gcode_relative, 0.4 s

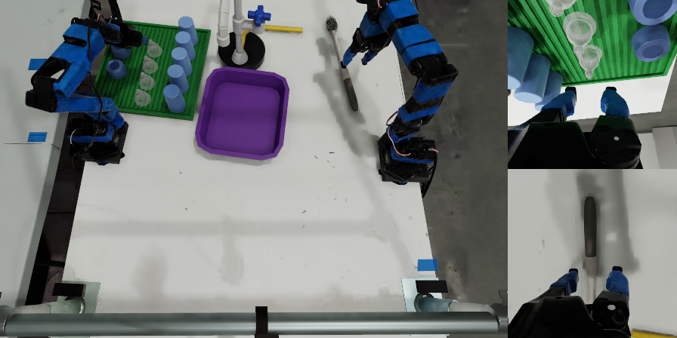R 208 -226 88, 0 0 -100, -20 98 0, 33. L 219 280 101, 58 -15 -80, 26 97 1, 24. Camera -276 -11 672, 33 0 -94, 6 -100 2

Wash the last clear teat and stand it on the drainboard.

M2
